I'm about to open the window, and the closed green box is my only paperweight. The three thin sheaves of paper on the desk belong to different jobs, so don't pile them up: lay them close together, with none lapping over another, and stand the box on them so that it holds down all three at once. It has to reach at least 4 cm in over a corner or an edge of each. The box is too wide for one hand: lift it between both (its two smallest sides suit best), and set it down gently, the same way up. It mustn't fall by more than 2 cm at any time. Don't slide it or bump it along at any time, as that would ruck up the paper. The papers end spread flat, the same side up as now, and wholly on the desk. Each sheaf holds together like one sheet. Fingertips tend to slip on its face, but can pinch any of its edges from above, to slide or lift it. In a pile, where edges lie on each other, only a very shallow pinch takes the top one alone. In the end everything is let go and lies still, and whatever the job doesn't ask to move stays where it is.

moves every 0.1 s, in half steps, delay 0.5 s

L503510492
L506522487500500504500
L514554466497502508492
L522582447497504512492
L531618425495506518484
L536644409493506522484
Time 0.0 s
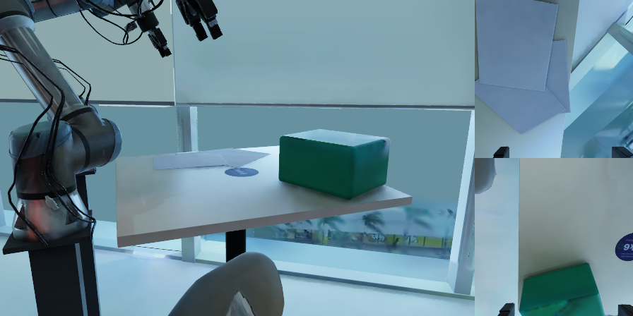C513 R484481463543587524458496591088 L429482612544588518463500593087

L541662398494508525483
L544674390493508526484
L543678388492508528482
L544682386492508528484
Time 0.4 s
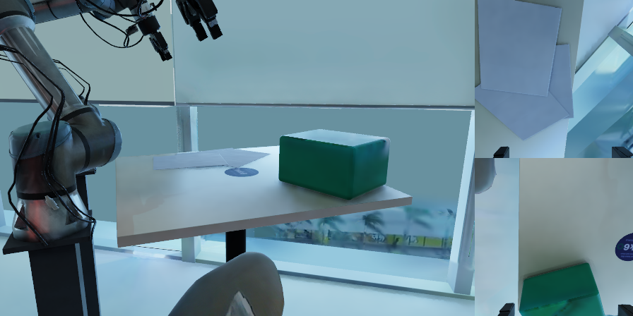C513 R484481463543587524458496591088 L430488609542589517464499593084

L544682386492508528482
L543682383492508528484
L543684388492508528484
L540686388492508528485
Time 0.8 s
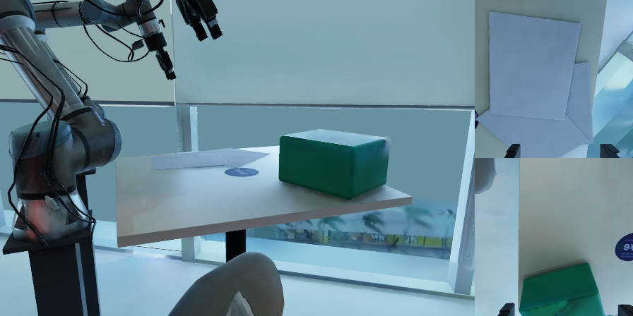C513 R484481463543587524458496591088 L435506597533593513466499594068

L538690396490508527492
L536694402490508527493
L529690417490508527500
L523688430491508525500
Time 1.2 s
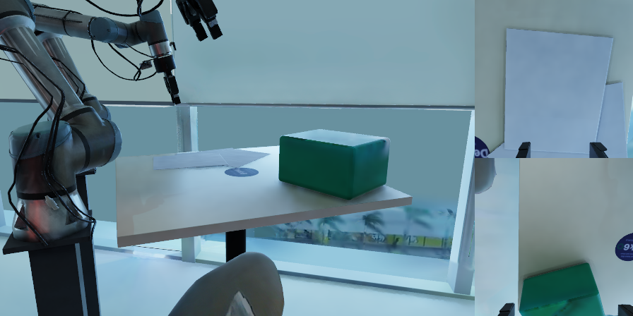C513 R484481463543587524458496591088 L441528584523597509470498595051

L516668449492508521500
L509648463494506517500
L505614477494504513500
L501586487497502508500
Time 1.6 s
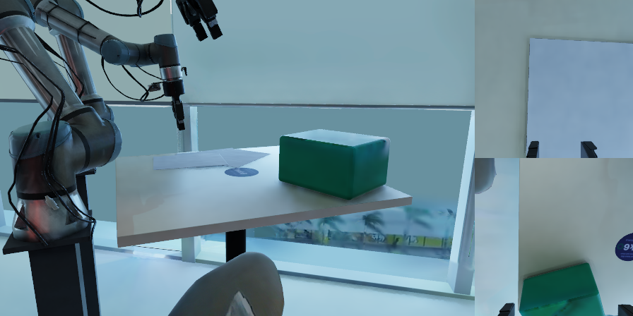C513 R484481463543587524458496591088 L446550571512599505473499596040

L500554493
L499532497
L500518500
L500510500
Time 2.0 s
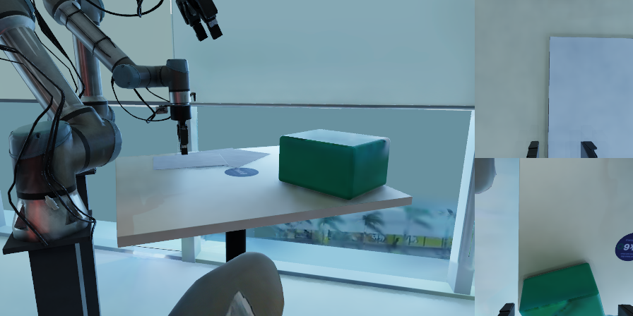C513 R484481463543587524458496591088 L449571564503600501476500597040

L500504500
hold
hold
hold
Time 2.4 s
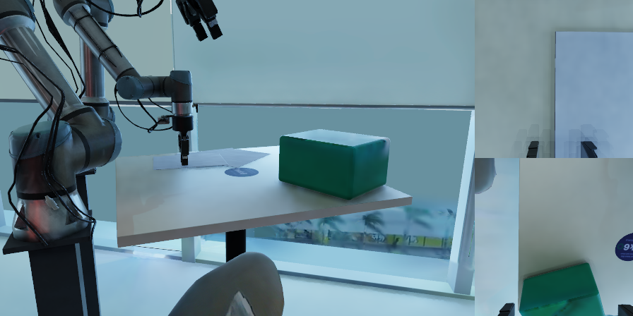C513 R484481463543587524458496591088 L449579563500600500477500597040

hold
L500502500
L501504498
L501504498
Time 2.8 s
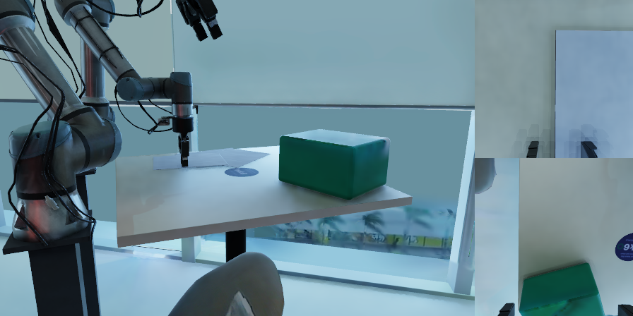C513 R484481463543587524458496591088 L449580563500600500477500597040

L501506498
L501508498
L501508498
L501508498
L501508498
L501508498
L501508498
L501508498
L501508498
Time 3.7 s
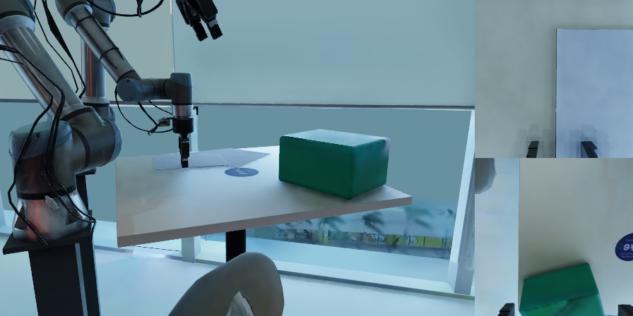C513 R484481463543587524458496591088 L449580563500600500477500597040

L501508498
L501508498
L500500500
L500500500
